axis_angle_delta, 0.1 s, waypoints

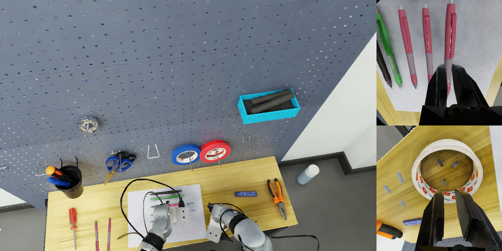R 283 -176 34, 12 -12 -99, 42 90 -5, 14. L 279 28 34, 8 -3 -100, -100 -6 -8, 9. Camera 73 -33 1132, 49 -3 -87, -5 -100 1

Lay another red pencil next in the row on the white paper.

right position: -0.1 -0.5 -2.1; rotation: 0.02 0.35 -0.94 1.6
left position: -0.1 0.1 -1.5; rotation: 0.00 0.33 0.94 0.8; gripper: 0.0
